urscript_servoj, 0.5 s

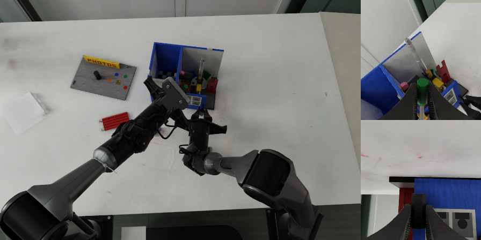R joints 58 122 -58 -91 53 -36, 362 -52 51, 85 -15 -50, 18 98 1, 16. L joints -42 86 -51 -17 -7 36, 359 17 236, 74 -53 -42, -67 -64 -37, 10. Camera 4 38 957, 35 -2 -94, -3 -100 1
servoj([1.0185, 2.1225, -1.0055, -1.5951, 0.9314, -0.6223]) # right
rq_move(215) # right
servoj([-0.7271, 1.5053, -0.8918, -0.3014, -0.1279, 0.6353]) # left
rq_move(229) # left

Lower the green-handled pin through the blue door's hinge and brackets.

rq_move(255) # right
servoj([-0.7309, 1.5890, -0.8303, -0.4322, -0.4360, 0.3878]) # left
rq_move(255) # left
